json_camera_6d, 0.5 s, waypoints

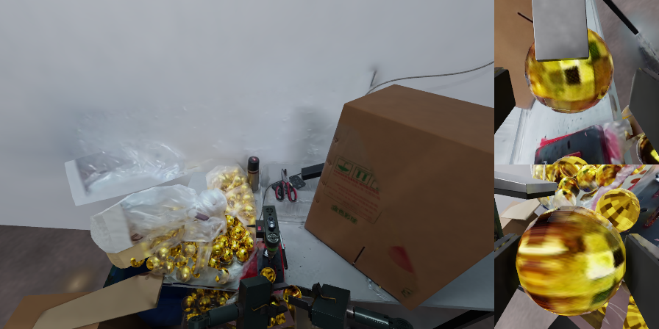R 159 427 699, -85 2 53, 53 0 85, 55. L 117 430 691, 87 7 49, -8 100 -1, 67. Base. Camera 891, 0 -77 -64
{"right": {"position": [0.159, 0.427, 0.699], "rotation": [-0.016, -1.000, 0.006, 0.527, -0.003, 0.850], "gripper": 0.055}, "left": {"position": [0.117, 0.430, 0.691], "rotation": [0.487, 0.033, -0.873, -0.080, 0.997, -0.007], "gripper": 0.067}, "base": [0.000, 0.000, 0.000]}

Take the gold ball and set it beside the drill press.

{"right": {"position": [0.231, 0.400, 0.750], "rotation": [-0.113, -0.992, -0.062, 0.824, -0.129, 0.552], "gripper": 0.044}, "left": {"position": [0.016, 0.397, 0.718], "rotation": [0.737, 0.070, -0.673, -0.193, 0.975, -0.110], "gripper": 0.066}, "base": [0.000, 0.000, 0.000]}
